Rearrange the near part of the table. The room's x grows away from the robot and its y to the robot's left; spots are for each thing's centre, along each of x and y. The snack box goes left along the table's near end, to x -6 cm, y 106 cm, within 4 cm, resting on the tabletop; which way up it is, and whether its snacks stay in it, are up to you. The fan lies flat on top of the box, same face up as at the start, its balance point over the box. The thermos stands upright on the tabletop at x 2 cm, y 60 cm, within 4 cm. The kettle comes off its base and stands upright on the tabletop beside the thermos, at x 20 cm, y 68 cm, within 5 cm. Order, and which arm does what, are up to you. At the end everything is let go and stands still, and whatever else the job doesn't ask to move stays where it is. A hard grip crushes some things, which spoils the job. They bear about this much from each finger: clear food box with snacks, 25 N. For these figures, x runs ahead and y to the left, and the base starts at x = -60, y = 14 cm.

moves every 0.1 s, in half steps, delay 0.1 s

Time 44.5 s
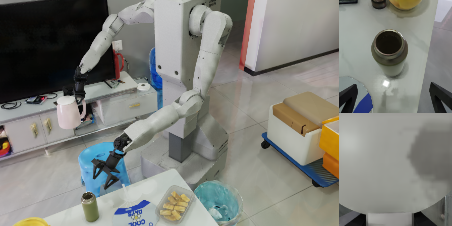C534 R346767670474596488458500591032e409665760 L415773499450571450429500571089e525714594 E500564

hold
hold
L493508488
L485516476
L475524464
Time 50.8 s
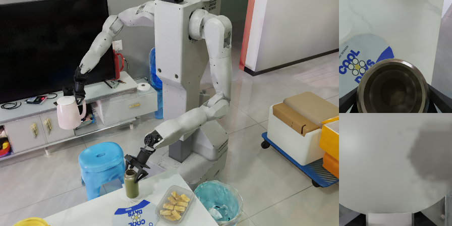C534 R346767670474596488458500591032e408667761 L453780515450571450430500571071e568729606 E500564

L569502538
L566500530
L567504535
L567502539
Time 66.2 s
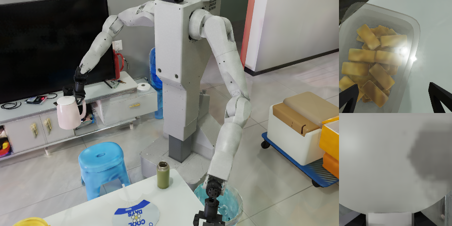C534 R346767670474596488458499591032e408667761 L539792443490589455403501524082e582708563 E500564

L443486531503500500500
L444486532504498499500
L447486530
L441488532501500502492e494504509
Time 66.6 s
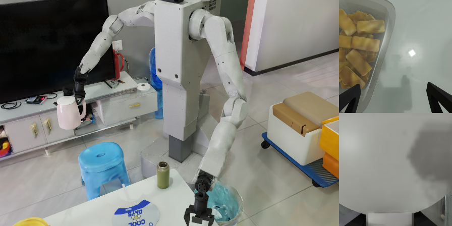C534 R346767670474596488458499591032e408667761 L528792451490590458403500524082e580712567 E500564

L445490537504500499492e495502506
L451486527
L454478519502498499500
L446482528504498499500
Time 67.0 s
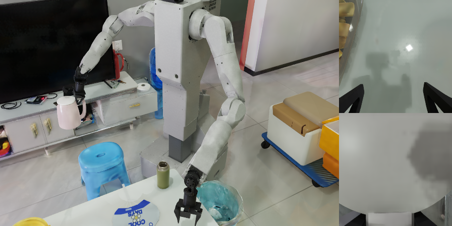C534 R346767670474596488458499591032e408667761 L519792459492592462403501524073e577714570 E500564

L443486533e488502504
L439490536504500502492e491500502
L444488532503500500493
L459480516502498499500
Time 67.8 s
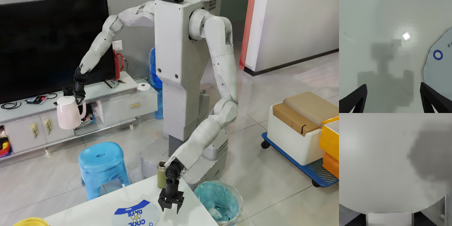C534 R346767670474596488458499591032e408667761 L497796479492596473403499525066e569718575 E500564

L452478519502496499492
L449482521503498500495
L436484531504500502500e473498498
L437486536504500499500e475496497
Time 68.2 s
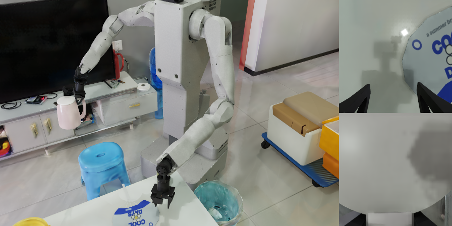C534 R346767670474596488458499591032e408667761 L489795486495597476403501524058e563719576 E500564

L447482525503498500500
L449480519501496502492
L441484528504496502492
L445486529e472492493
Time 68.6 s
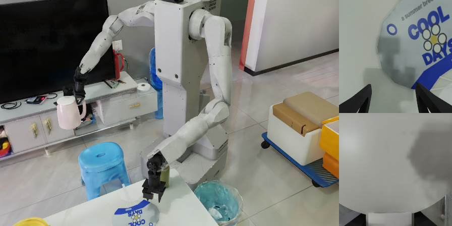C534 R346767670474596488458499591032e408667761 L479795494496598480403501524049e557720578 E500564

L440486530504498502500e437508536
L447486525503498498500
L451484522503496498500e376516592
L426498561510500497493e380496584
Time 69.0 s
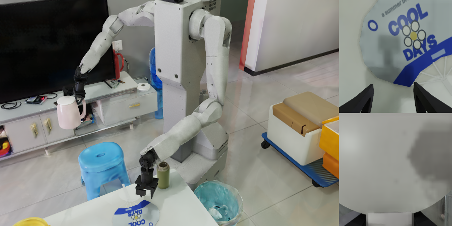C534 R346767670474596489458499591032e408667761 L471791495496598480403500523049e547721584 E500564

L411502581512500499493e386476572
R500494500 L417502573512500499495e399474559
R496492498 L420502560510498500500e406476549
R495494496 L429506549510494500500
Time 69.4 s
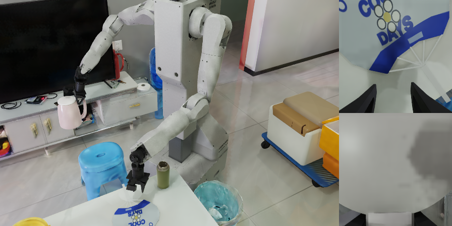C534 R346767671474596489458499591032e409666761 L458796509498599488403501524042e530719594 E500564

L444502532506494501500
L456508515506484501500
R504504502 L477518503506474498500
R502504503 L484518502506478498500
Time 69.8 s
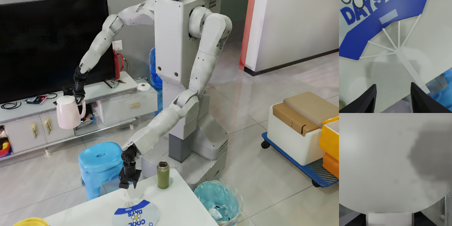C534 R345766670474596488458500591032e408666761 L451799516498600494401499517042e519716599 E500564

L476512505504484499500
L480510500503486500500
R499496498 L490510493503486500500
R500496500 L493506490502488499500
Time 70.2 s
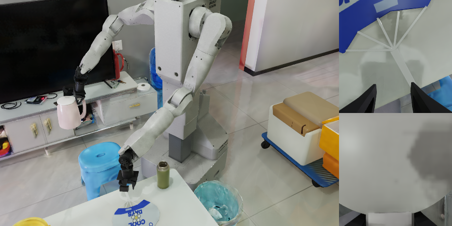C534 R346767671474596489458499591032e409666761 L447805519500600498400500505042e511712598 E500564

L498502487500490500500
L498498487500490500500
L498500487500490500500
L497502490500490500500
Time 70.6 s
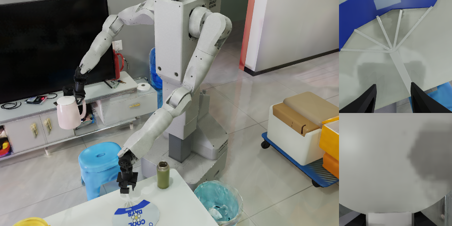C534 R346767671474596489458499591032e409666761 L447808519501600500400501500042e510710596 E500564

L494502489500490500500
R500496500 L494498489500492500500e504494479
R499496498 L498492487e508498484
R499496498 L507488480
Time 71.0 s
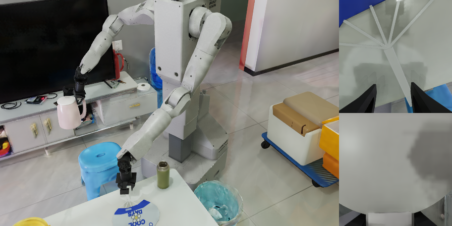C534 R346767671474596489458499591032e409666761 L443809522499600502400499497042e509709595 E500564

R499496498 L515492474
R499496498 L511492479
R499496498 L507490480
R499496498 L503490485
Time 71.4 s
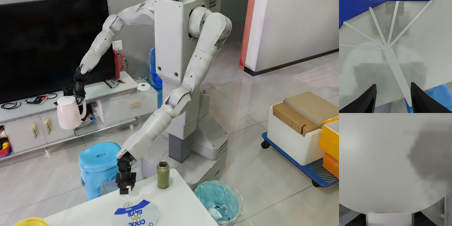C534 R346767671474596489458499591032e409666761 L445809520500600501400500496042e509709594 E500564

R500496500 L504492489
R500496500 L502494496
hold
hold
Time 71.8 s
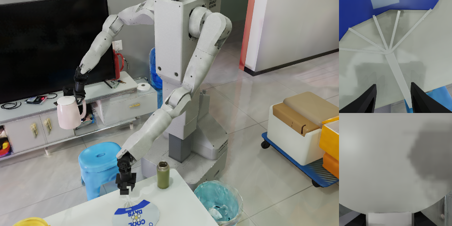C534 R346767671474596489458499591032e409666761 L445808519500600500400500495042e509709593 E500564

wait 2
L500504497500496500495
L499508496500494500495
L500510497500494500500
L498508494500494500500
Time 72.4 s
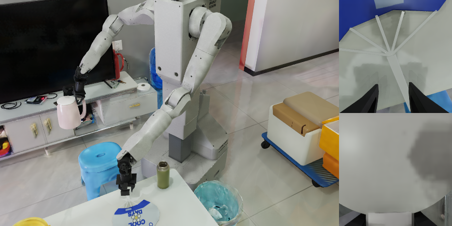C534 R346767671474596489458499591032e409666761 L445810518501600500400501492037e509708592 E500564

L497510492501492502500
L498508494501494502500
L500506493500494500500
L498510494500492500500e502488476
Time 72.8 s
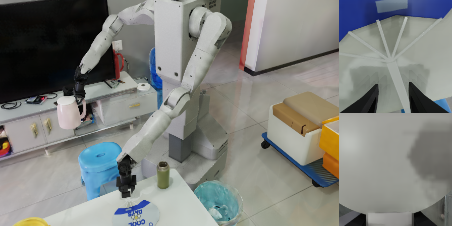C534 R346767671474596489458499591032e409666761 L445812517500600500401501487037e508706589 E500564

L498510497501492502500e503488478
L501508492
L506508491500496500500
L500508497
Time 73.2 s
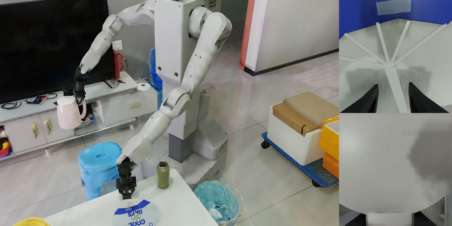C534 R346767671474596489458499591032e409666761 L445815516500600501401500483037e507704586 E500564

L497506500
L498506501
L500506500
L502508499
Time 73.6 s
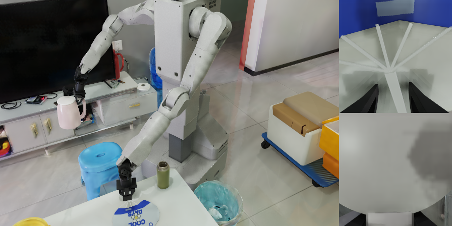C534 R346767671474596489458499591032e409666761 L445816516500600501402500482037e506702583 E500564

L500500500
L500500500500500500500
L502500503
L505504506
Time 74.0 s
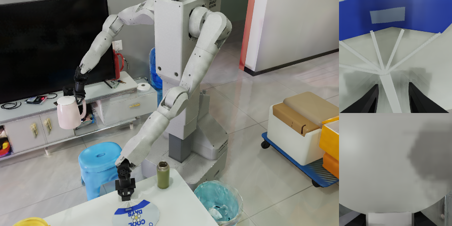C534 R346767671474596489458499591032e409666761 L444816516500600501402500483037e505701582 E500564

hold
hold
hold
L500498500500500500463
L500498500500500500463
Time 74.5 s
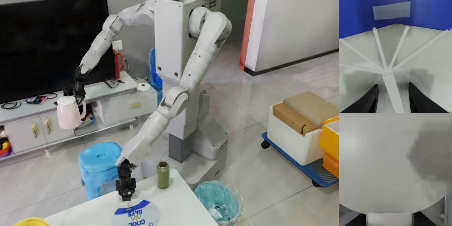C534 R346767671474596489458499591032e409666761 L444816516500600501402500483023e505701582 E500564

L500498500500500500477
L501498502500500500488
L501498502500500500489
L500496500500500500489
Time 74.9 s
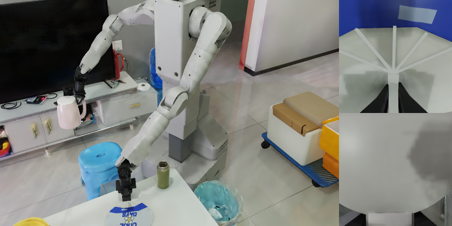C534 R346767671474596489458499591032e409666761 L444816516500600501402500482012e505701582 E500564

L500496500500500500489
L500492500
L500486500498500501490
L498480501497506502490
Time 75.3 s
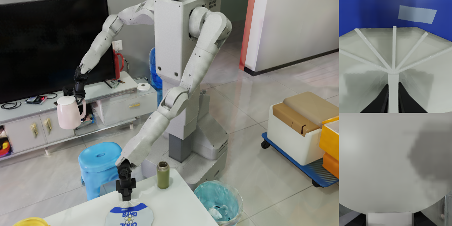C534 R346767671474596489458499591032e409666761 L445814515500600500402500483012e506702584 E500564

L498482504497514500490
L500476507494520499490
L500466503492524499490
L498452497487528502490
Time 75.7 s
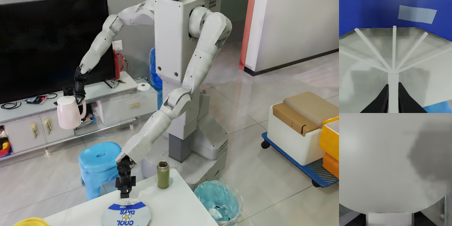C534 R346767671474596489458499591032e409666761 L444809515499600496400499495012e511708589 E500564

L504450502487530502490e557540532
L508454501488528501490e558536524
L512462499490524500490
L512468493490518500490
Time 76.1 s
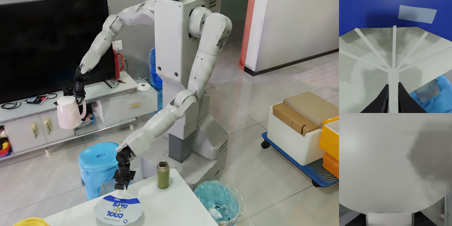C534 R346767671474596489458499591032e409666761 L444801517497599489401499516011e519714595 E500564

L506470495490516500490
L502482499496508501490
L497490500e511500494
L497494500e507498492
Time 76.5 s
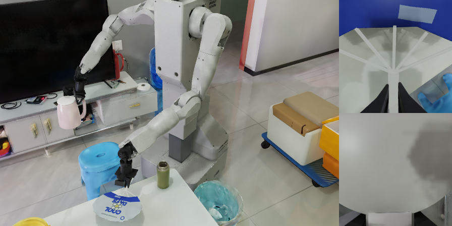C534 R346767671474596489458499591032e409666761 L445799517497599485403500523011e524717596 E500564

L500494497
L499494496
L499494496
L499494498
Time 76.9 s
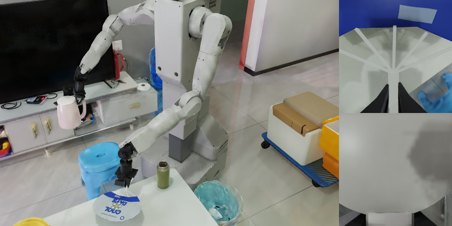C534 R346767671474596489458499591032e409666761 L445799517497599485403500523011e524717595 E500564

L499494498
L499496498
hold
hold
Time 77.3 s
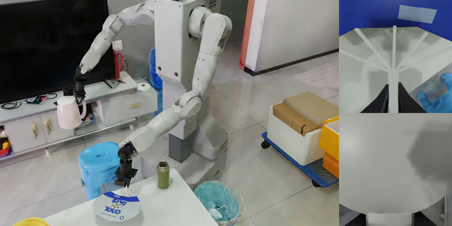C534 R346767671474596489458499591032e409666760 L445798516496599485403500523011e525717595 E500564

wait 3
R508498487500498500490 L515498493
R516498475500494500490 L529496485
R529496455499490498490 L549496472
R538494441496486498490 L563496467502500499490
R545494430497484500490 L571502468
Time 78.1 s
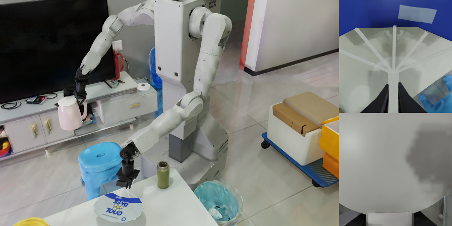C534 R350767666474596488454498589032e408668759 L451796511496599484403500523011e529718593 E500564

R547496429497484500490 L574502469e557508479
R539496440497488500490e491516479 L559498472e551504478
R537496439497488500490e490514477 L563496467502502499490
R535492438498486501490 L565496466
